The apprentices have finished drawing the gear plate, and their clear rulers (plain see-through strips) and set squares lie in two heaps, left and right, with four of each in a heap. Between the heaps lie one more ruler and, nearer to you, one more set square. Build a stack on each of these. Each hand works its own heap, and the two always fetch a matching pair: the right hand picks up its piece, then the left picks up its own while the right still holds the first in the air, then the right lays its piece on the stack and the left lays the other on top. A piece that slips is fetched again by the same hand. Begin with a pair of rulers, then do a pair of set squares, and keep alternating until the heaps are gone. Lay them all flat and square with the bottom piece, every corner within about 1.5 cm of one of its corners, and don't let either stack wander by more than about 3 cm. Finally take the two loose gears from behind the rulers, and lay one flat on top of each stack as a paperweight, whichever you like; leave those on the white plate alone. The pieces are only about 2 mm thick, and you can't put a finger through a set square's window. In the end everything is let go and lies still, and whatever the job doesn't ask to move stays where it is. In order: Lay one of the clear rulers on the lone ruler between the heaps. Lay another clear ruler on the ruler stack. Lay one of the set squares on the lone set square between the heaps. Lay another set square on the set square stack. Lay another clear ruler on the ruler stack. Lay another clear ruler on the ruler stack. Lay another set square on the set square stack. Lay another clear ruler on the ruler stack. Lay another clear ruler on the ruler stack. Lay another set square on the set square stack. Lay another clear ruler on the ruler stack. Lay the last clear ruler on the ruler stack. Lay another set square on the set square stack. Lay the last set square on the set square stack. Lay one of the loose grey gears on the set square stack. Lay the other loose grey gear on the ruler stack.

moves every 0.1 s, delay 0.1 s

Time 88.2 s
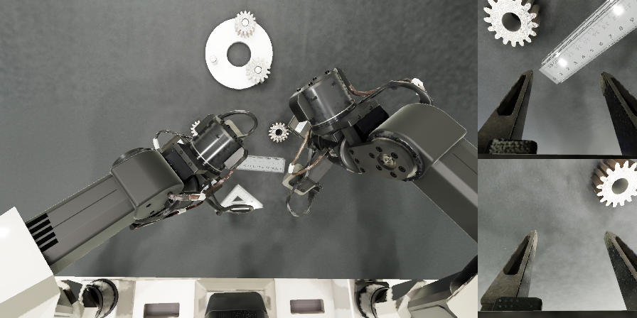C599 R534624243500600501415499553064 L481627234503600503573500432063

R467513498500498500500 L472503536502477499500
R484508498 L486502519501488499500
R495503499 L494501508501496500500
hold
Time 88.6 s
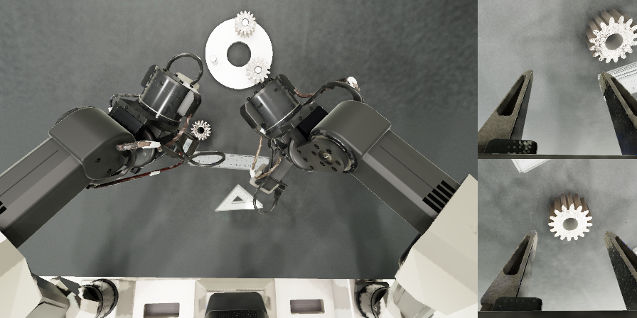C599 R527628242500600500414500551064 L473627244503600507586501448063

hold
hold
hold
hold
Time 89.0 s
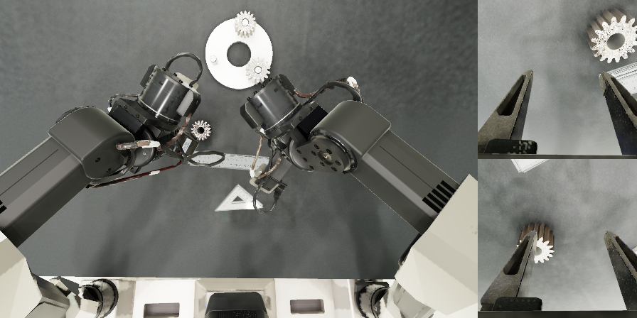C599 R527628242500600501414500551064 L473627244503600507586501448063

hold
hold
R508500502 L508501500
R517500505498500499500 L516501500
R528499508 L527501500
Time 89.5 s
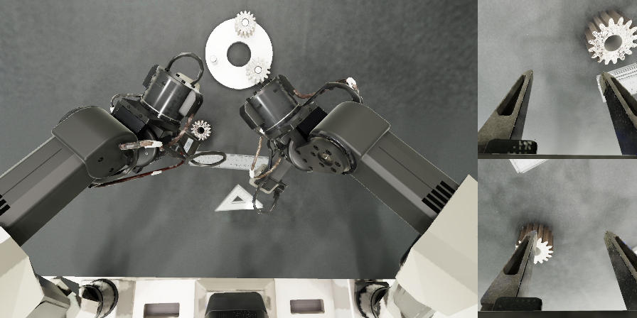C599 R527628243500600501414500551064 L475627244503600507586500449063

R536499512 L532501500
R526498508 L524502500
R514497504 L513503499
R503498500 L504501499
